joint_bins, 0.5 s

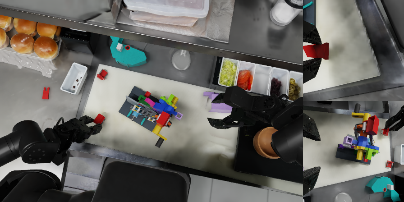R joints -61 -76 58 -133 -41 50 51, 365 -170 282, 5 52 -85, 100 -8 1, 55. L joints 46 69 7 -139 -105 -40 -30, 256 256 76, 42 -19 -89, 36 93 -4, 28. Camera 153 -9 1110, 23 6 -97, 23 -97 0

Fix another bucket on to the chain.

128 128 128 128 128 128 128 152 106 117 126 137 166 122 148 42
